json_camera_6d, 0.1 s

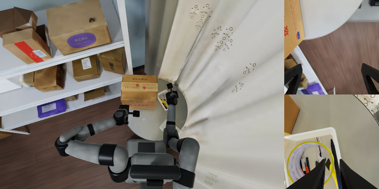R 239 0 1323, -12 -14 98, 96 -28 8, 21. L -125 160 1081, 1 34 94, -2 94 -34, 89. Camera 1333, 0 -35 -94
{"right": {"position": [0.239, 0.000, 1.323], "rotation": [-0.259, -0.950, -0.172, 0.958, -0.276, 0.081], "gripper": 0.021}, "left": {"position": [-0.125, 0.160, 1.081], "rotation": [1.000, 0.014, -0.014, -0.018, 0.939, -0.344], "gripper": 0.089}}

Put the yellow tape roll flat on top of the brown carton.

{"right": {"position": [0.236, 0.004, 1.335], "rotation": [-0.260, -0.949, -0.180, 0.956, -0.279, 0.095], "gripper": 0.022}, "left": {"position": [-0.126, 0.160, 1.081], "rotation": [1.000, 0.013, -0.013, -0.016, 0.939, -0.344], "gripper": 0.089}}
